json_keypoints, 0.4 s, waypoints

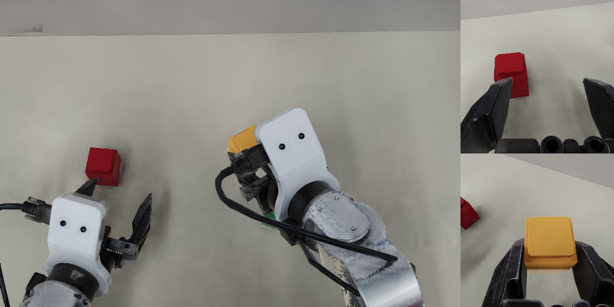R 335 -14 85, 67 51 -53, 58 -81 -6, 32. L 293 123 51, 91 -22 -34, -22 -97 2, 59. Camera 84 -8 685, 38 2 -92, 6 -100 0
{"right": {"points": [254.3, -76.3, 148.9, 320.2, 6.5, 86.6, 350.0, -35.5, 83.8]}, "left": {"points": [183.7, 148.9, 91.6, 284.6, 84.6, 51.2, 302.2, 161.5, 49.8]}}

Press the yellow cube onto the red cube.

{"right": {"points": [254.2, -77.0, 148.2, 325.2, -1.3, 85.5, 345.3, -29.9, 83.5]}, "left": {"points": [179.3, 156.3, 95.7, 289.4, 104.4, 59.0, 296.3, 187.7, 57.3]}}
